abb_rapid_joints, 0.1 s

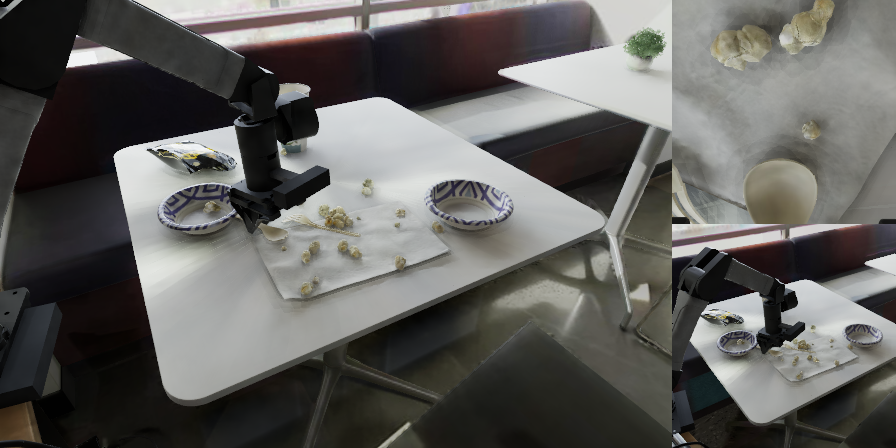R joints 19 125 91 -56 4 78, 368 162 13, 4 -6 -100, -85 -53 0, 28. Camera 318 -465 443, 24 78 -58, 95 -31 -2
MoveAbsJ [19.3,124.5,90.9,-55.5,3.9,77.6], vmax, fine, tool0;
g_MoveTo 27.7;

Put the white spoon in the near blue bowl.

MoveAbsJ [19.3,124.6,91.0,-55.5,3.9,77.6], vmax, fine, tool0;
g_MoveTo 21.9;
